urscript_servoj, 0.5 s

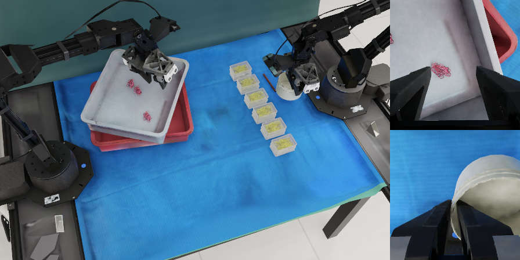R joints -12 -29 58 8 62 -16, 13 -301 91, -11 2 -99, 99 0 -11, 4. L joints 18 -8 18 -3 68 -20, 99 125 200, 2 -21 -98, -78 -61 12, 45. Camera -646 269 1039, 54 -19 -82, -32 -95 1
servoj([-0.2137, -0.5028, 1.0104, 0.1359, 1.0762, -0.2794]) # right
rq_move(242) # right
servoj([0.3065, -0.1363, 0.3095, -0.0485, 1.1786, -0.3568]) # left
rq_move(84) # left

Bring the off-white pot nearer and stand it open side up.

servoj([-0.0425, -0.4428, 1.0497, 0.1471, 0.9745, -0.1381]) # right
rq_move(255) # right
servoj([0.8518, -0.2794, 0.4320, -0.1666, 1.3853, -0.0609]) # left
rq_move(86) # left
